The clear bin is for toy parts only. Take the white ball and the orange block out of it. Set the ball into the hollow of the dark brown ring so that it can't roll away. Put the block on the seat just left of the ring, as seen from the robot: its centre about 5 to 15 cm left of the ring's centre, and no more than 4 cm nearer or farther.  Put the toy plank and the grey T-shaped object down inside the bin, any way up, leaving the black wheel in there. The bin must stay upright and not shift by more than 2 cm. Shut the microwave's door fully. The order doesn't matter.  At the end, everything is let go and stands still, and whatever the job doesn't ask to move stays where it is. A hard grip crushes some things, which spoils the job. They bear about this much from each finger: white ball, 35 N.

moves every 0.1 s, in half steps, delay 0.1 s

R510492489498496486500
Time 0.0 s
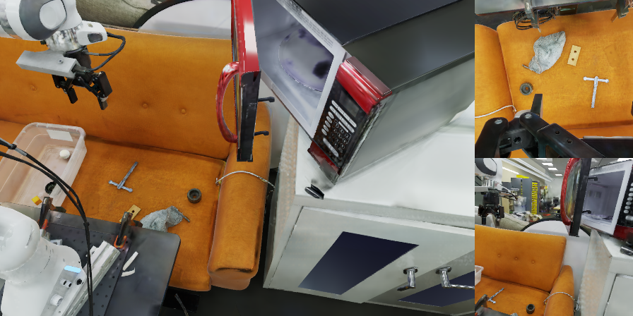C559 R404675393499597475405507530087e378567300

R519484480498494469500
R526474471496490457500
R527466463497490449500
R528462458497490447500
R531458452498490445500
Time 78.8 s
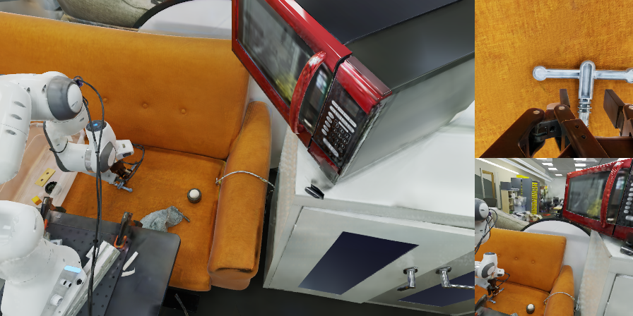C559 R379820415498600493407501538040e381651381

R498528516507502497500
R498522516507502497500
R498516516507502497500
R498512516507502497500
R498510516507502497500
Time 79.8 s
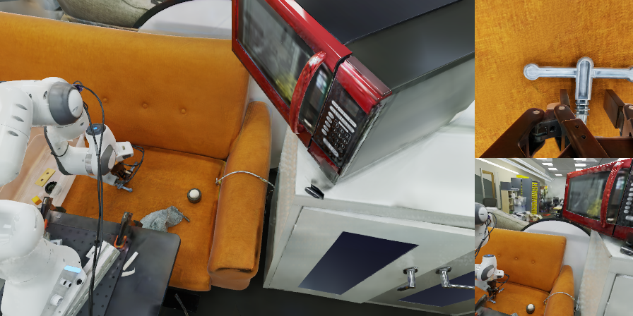C559 R379823417499600496408501539040e379656381

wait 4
R498500498
R499504496
R499504496
R499502496
R499502496498500502460
R498502498500500502460
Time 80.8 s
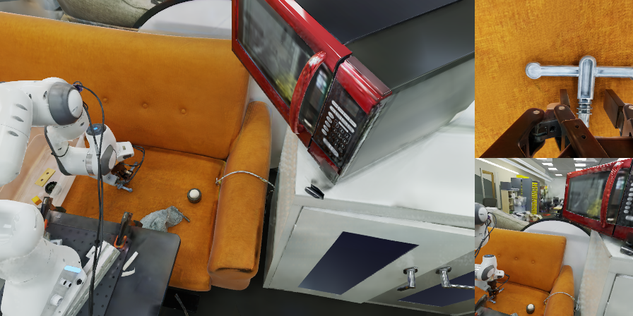C559 R379823417500600496408501539037e379656381

R498502498500500502463
R498502498500500502473
R498502498500500502483
R498502498500500502487
R500502498500500502487
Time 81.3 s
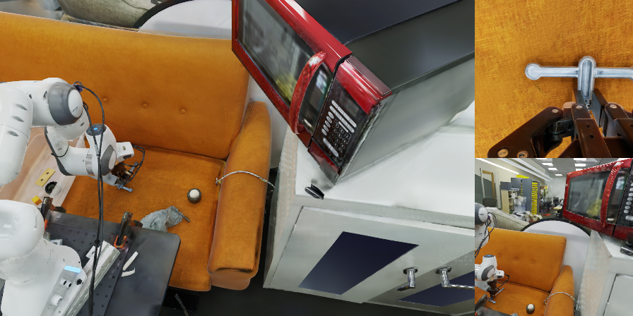C559 R379823417499600496408501539013e379656381

R500502498500500502487
R500502498
R498502498
R500502498
R500502498
R500476498
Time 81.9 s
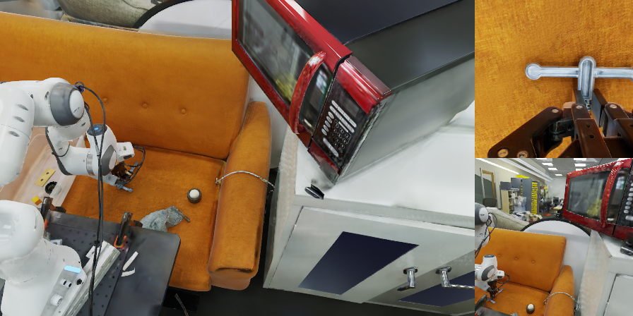C559 R379823417499600496408500540013e380655381

R500452500
R494410499500490500490
R490370503500484500490
R481348503500470500490
R474340500498458500490
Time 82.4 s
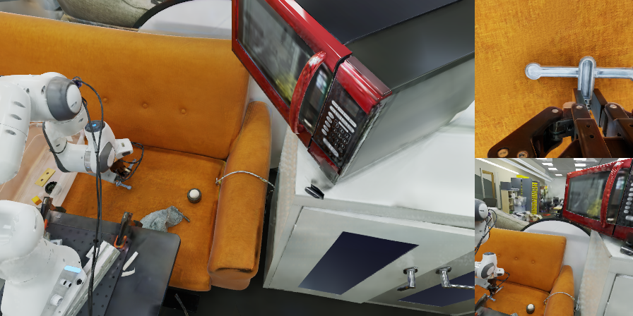C559 R378814419498600497406499534013e380647381

R464348495498450500490
R457360490496446499490
R445372488494446499490
R439382491494444499490
R432394496494446497490
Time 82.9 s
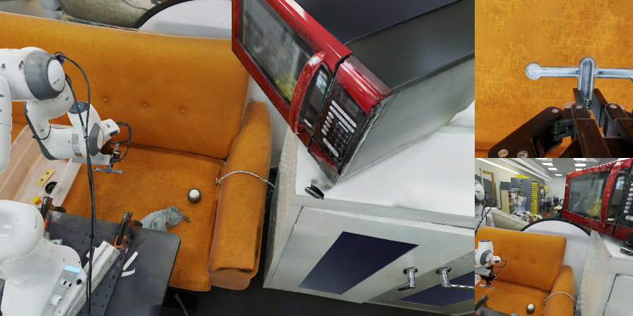C559 R371795422497600498400497505013e379630379

R429402500494446497490
R427414502496448497490
R426424506496450497490
R426434508497450495490
R426440510497450495490
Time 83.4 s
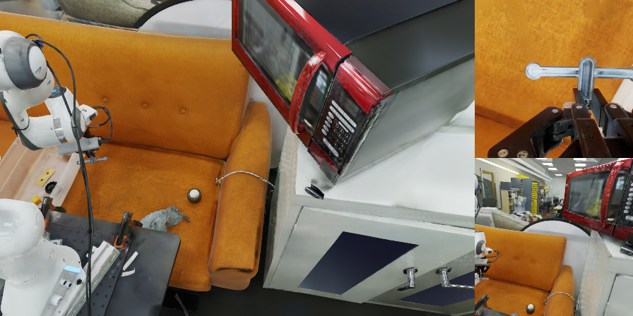C559 R354782425496600497405495470013e374619375

R423446513499450496490
R423452519499452496490
R420458523499452496490
R420464525499452496490
R419472527501450496490
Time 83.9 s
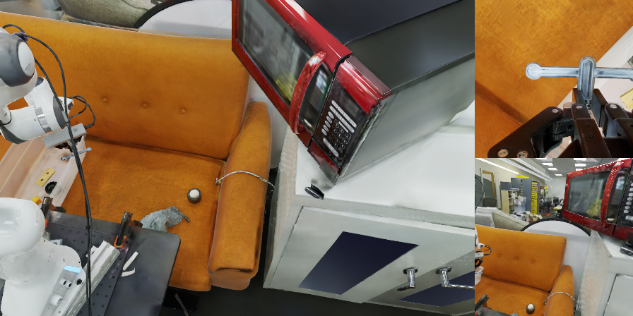C559 R340776428496600496416494446013e370617374

R417478529501450496490
R417492529501450496490
R415504530501450496490
R417524531501452496490
R419538531501452496490
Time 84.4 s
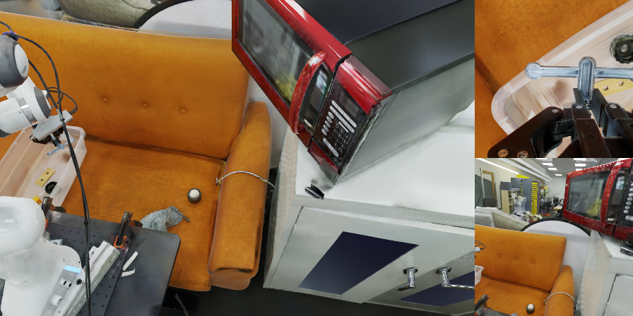C559 R324773432496600496437494423013e366619374

R427556528501456496490
R436568527501460496490
R456556522501472496490
R469556520501482494490
R477552517501488494490
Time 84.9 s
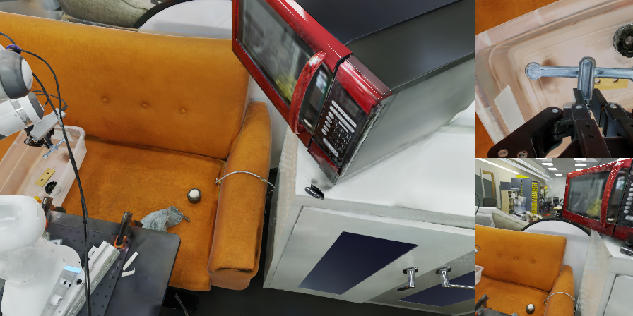C559 R312783435496600496457494410013e361631377

R482548516501490494490
R484538514501492494490
R488532512501494494490
R490526511501496494490
R493522509501496492490
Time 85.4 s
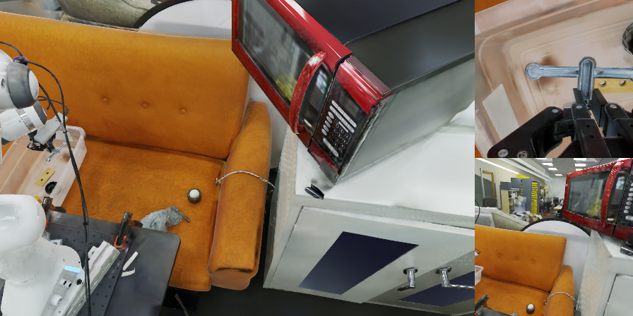C559 R310791436495600495460494409013e359640378

R495520509501496492490
R495518507501496492490
R495518507501496492490
R497518508501496492490
R497512508501496492490
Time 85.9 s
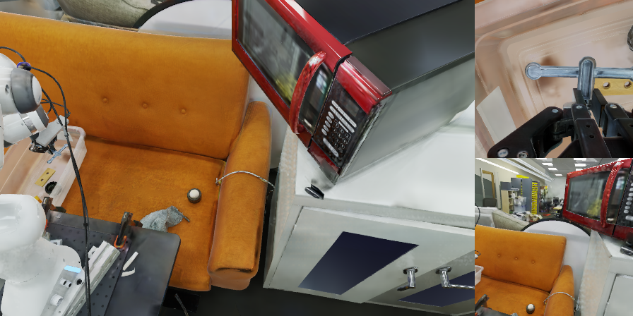C559 R309795437495600495459493409013e359644378

R499506508501496492490
R499500508503496492490
R499496506503496492490
R499494506501494492490
R499494506501496492490
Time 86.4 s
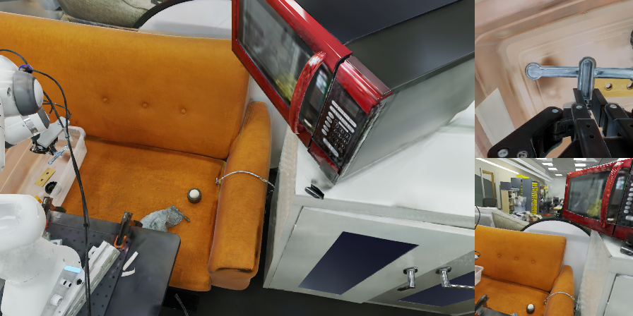C559 R309797437495600495460494409013e358645378

R499496504501496492490
R500496502501498494490
hold
R504498501
R506498501
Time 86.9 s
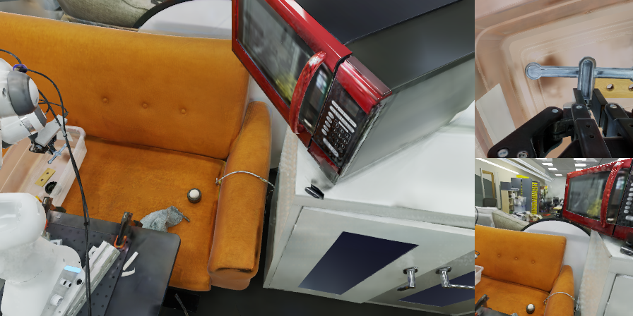C559 R308796438498600496462495408013e356645378

R504498501
hold
R500496498
R500496498
R500496498
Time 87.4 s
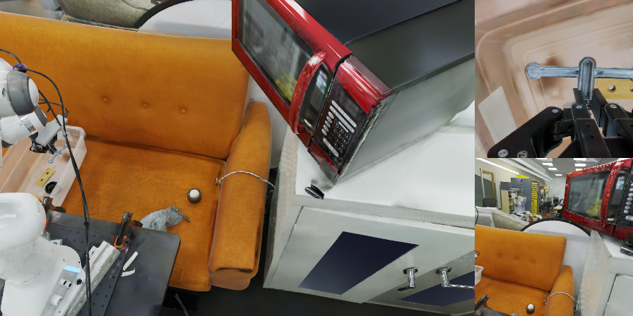C559 R309796438499600496461496408013e356646378

R500496498
R500520498
R501542496
R498568498
R498590502
R495582505
R495582509
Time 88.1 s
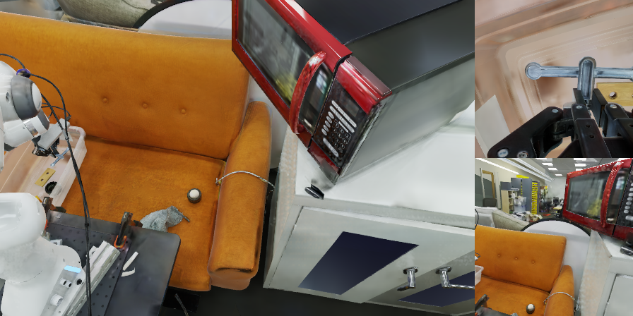C559 R310804436499600494460494409013e356651378

R492574511
R490568513504496503490
R490558513504496501490
R492552511504494501490
R492546511504494501490
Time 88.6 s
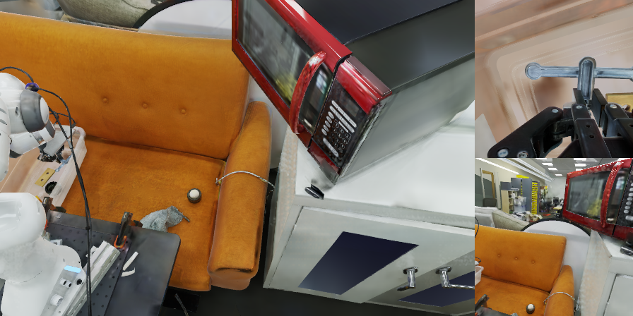C559 R310812436499600494459494409013e356660377

R495542509504494501490
R495540509
R497538508
R497538506
R495536505
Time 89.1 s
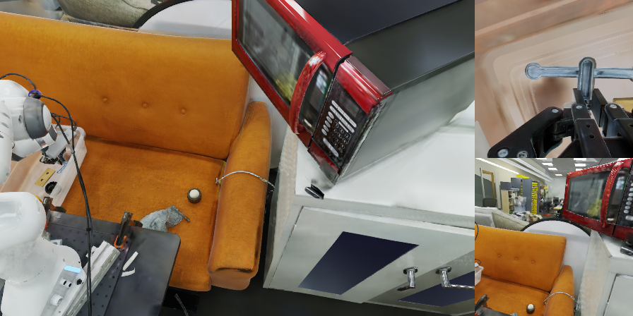C559 R309817437499600495459495409013e355666376

R495530505502496500518
R495524505502496500518
R495520505502496500518
R495516503500496500509
R497516504
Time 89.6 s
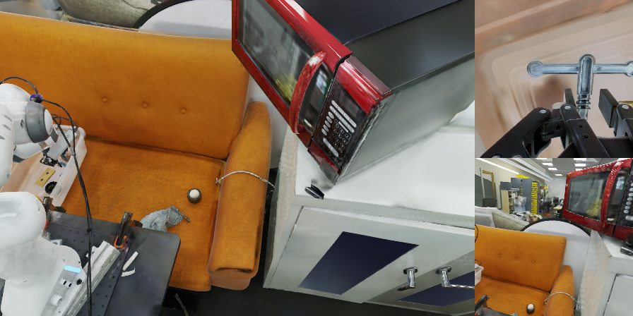C559 R309819437499600496460496409031e355669375

R498514502
R498512500
R498508500
hold
hold
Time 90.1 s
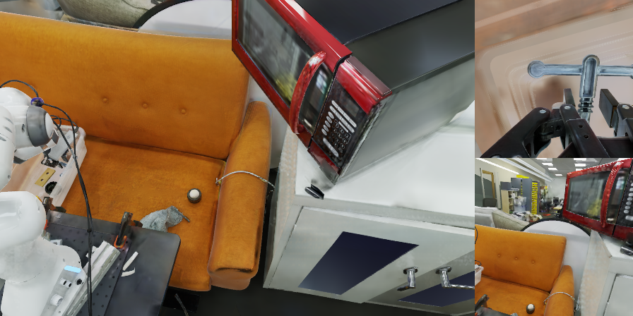C559 R309821437499600496461496408031e354671374

R498496500
R500496498
R500496498
R502498498
R502498498
R502498498e492492501
R500496498
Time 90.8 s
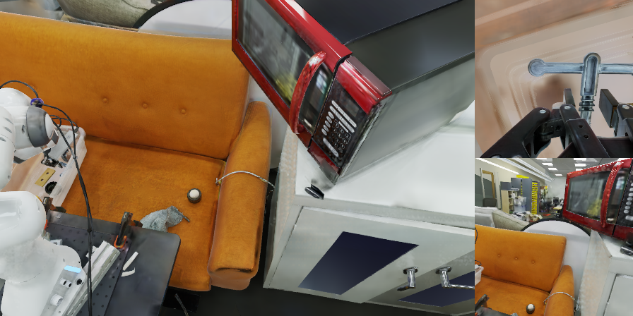C559 R309821438499600496461495408031e354672374

R500496498
R498494500
R500494500
R502496500
hold
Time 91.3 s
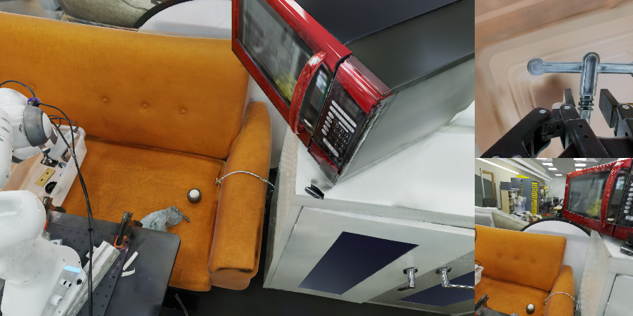C559 R309821438499600496461495408031e353671373

R503498496
R501500496
R499500496
hold
hold
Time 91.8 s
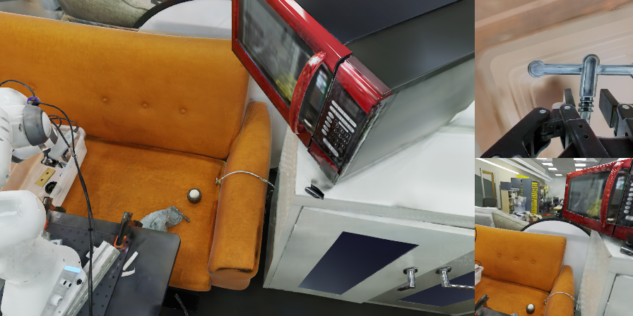C559 R309821437499600495461495408031e353671374

hold
hold
hold
R500474500
R500450500
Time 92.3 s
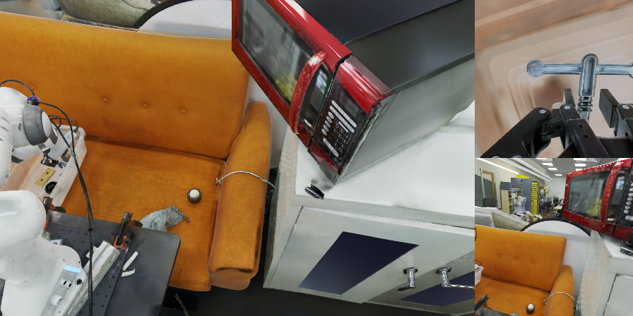C559 R309821437499600496461495408031e353669374

R497430479500506500500
R493420461498516498500
R495432449494532497500
R496446443493544493500
R497460447493552493500
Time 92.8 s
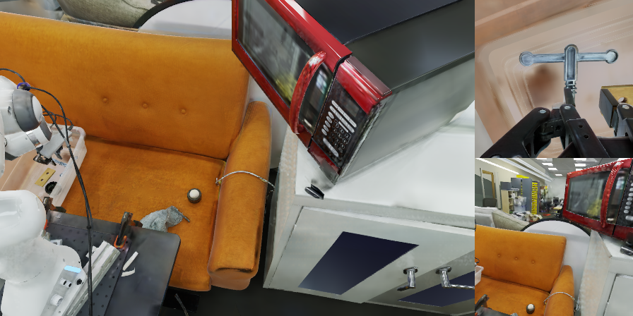C559 R307811434498600495454495411031e352659376

R495470451493556491500
R493476452495556491500
R492478456495558491500
R490480458495558493517
R490480458495558493517
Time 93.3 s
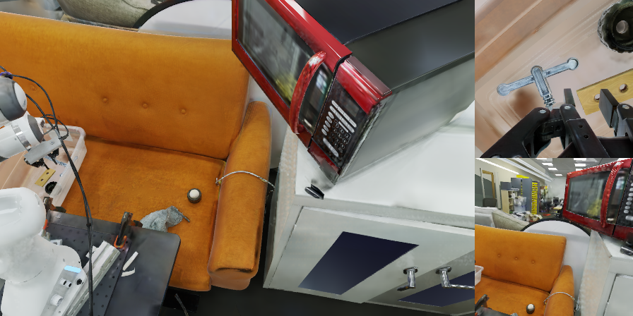C559 R306806426500600491427494432033e347650375

R488482460495556493514
R488482460493556491505
R486482460493556491500
R486482458493558491500
R486484456493558493500
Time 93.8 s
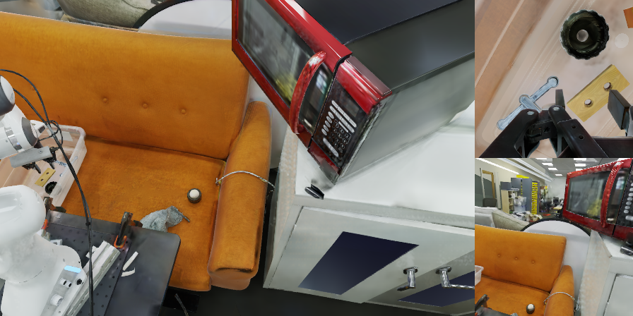C559 R304803419499599487406495465048e343645373

R486484456493556493500
R486484458495556493500
R484486457495556491500
R482486455493556491500
R480486455493556491500
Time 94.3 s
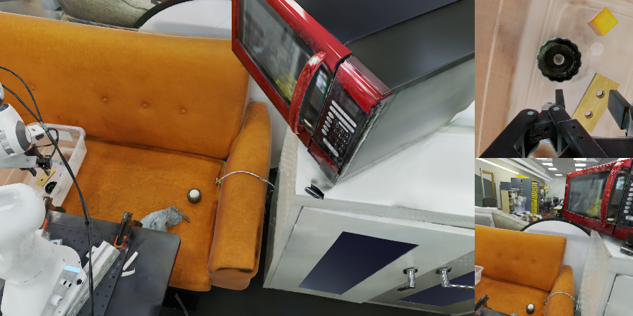C559 R303801412498599484400497497048e340641371

R480486457493556493500
R482486457495556493500
R482488457495556493500
R482488455493556493500
R485490466495540495500
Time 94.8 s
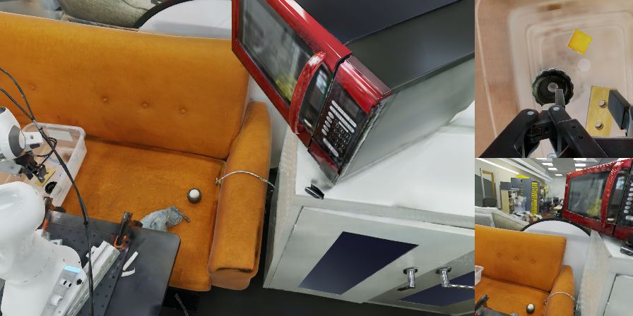C559 R301799404495598481406502535048e337637369

R484490467495538495500
R484490471495536495500
R482492471495534495500
R481494477496524497500
R481494477496522497500
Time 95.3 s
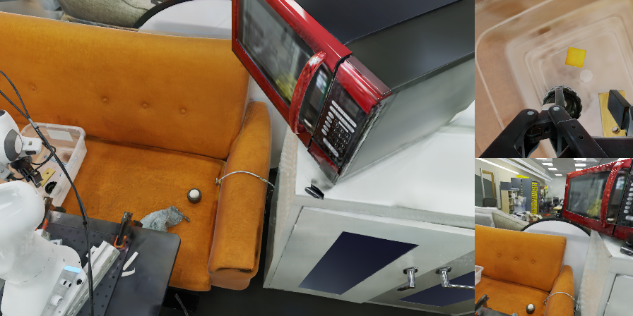C559 R300798401494598480415505553048e336635368

R479494477496524497500
R479494475496528497500
R478494473496528497500
R479494477496520497500
R478496481496512499500
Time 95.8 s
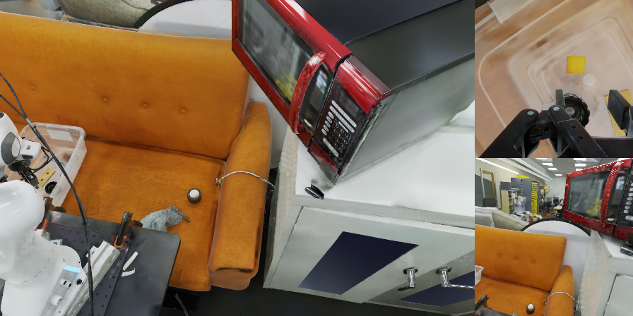C559 R300798398493598480424508565048e335633367

R480496487498508500500
R481498491
R481498491
R481500491
R481500491
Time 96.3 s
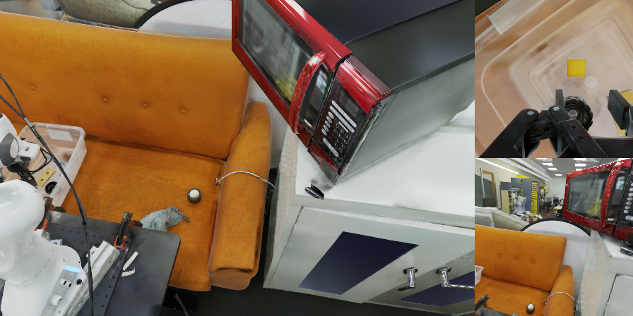C559 R299797397493598480427508568048e334633366

R485500494
R490500497
R496500501
hold
hold
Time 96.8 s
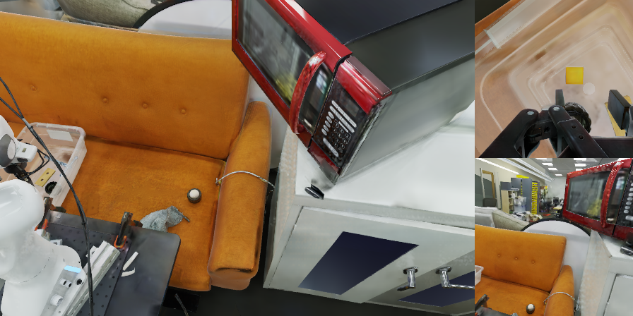C559 R297797396492598480427508568048e334633366

hold
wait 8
R497522492498496502500
R497542490
R496566485
R496582485500494500500
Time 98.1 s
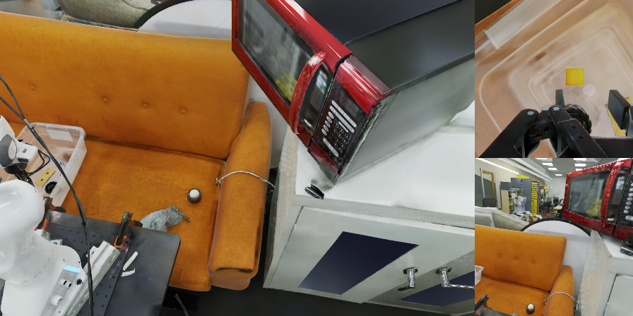C559 R297798395492597479427509568048e334634366

R495570491
R493568495
R492562499504496503500
R490556501506496503500
R492550503506496501500
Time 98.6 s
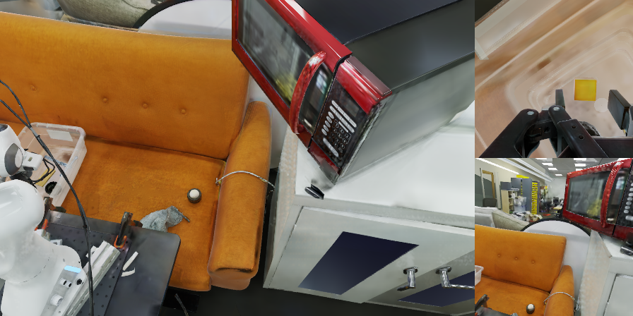C559 R297809391493597476427511567048e333644367

R492544503506496501500
R493538505506496501500
R493536503506496501500
R493534503506496501500
R493532503506496501500
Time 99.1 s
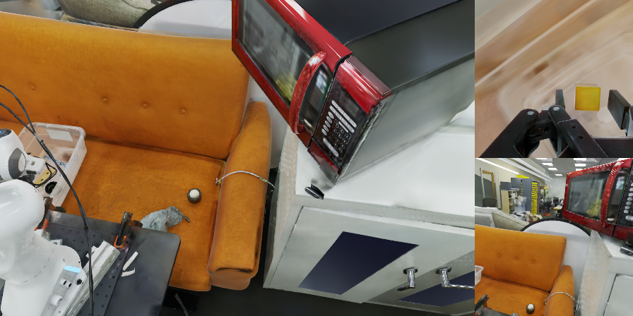C559 R296815391492597476426511567048e333650367

R496532501508496501500
R496528501508496501500
R495522503508496501500
R497518506508496501500
R497514508508496501500
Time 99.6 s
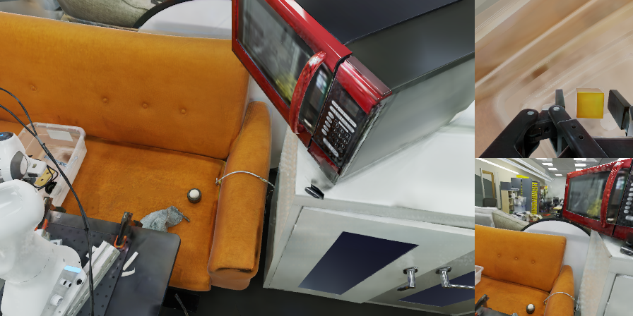C559 R296818390492597476426511567048e333653367

R497512508508496499500
R497510506506496499500
R499510504506496499500
R501508504
R505506505
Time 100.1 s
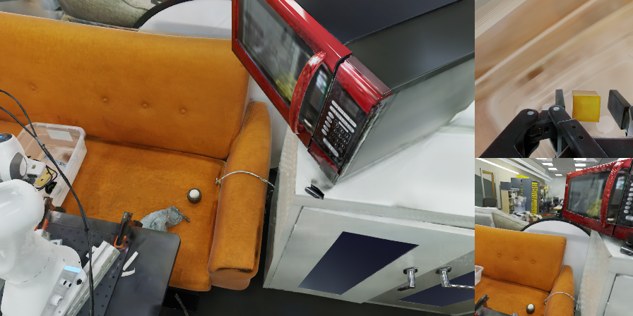C559 R295819390492597478425509566048e332654366

R505502505
R504500503
R502498502
hold
hold
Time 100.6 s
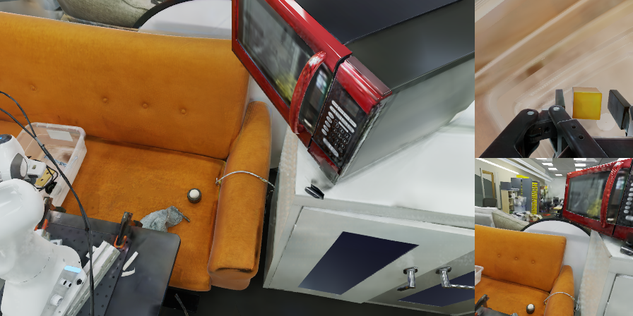C559 R296820391493598479425509566048e331654366

hold
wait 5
R500498498498500500460
R500498498498500500460
R500498498498500500460
R500498498498500500465
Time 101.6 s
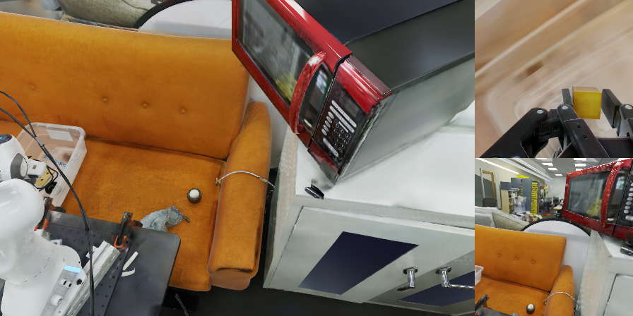C559 R296820391493598479425509566031e331654366

R500498498498500500474
R500498498498500500475
R500498498498500500475
hold
hold
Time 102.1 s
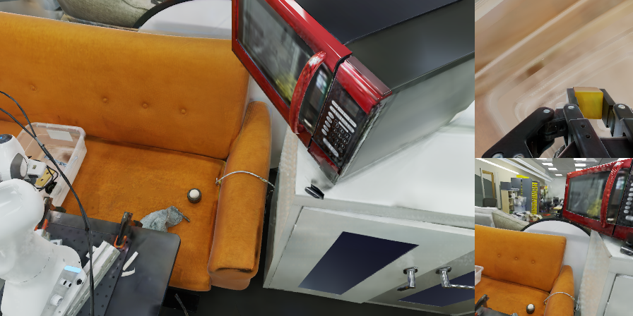C559 R296820391493597479425509566026e331654366

hold
hold
R500472500
R500446500
R502402500
R507366495
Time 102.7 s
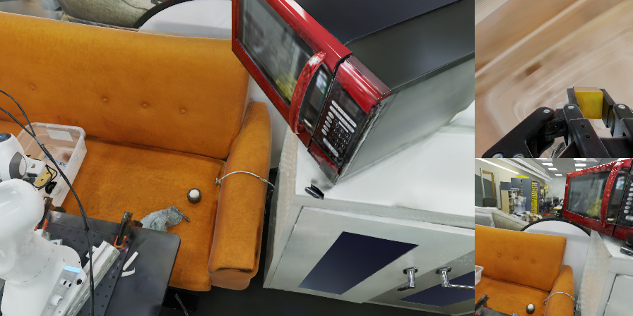C559 R295817392492597479425509566026e332651366

R520340491
R534328487
R562334487498496500490
R585344486498492500490
R601372486498490500490
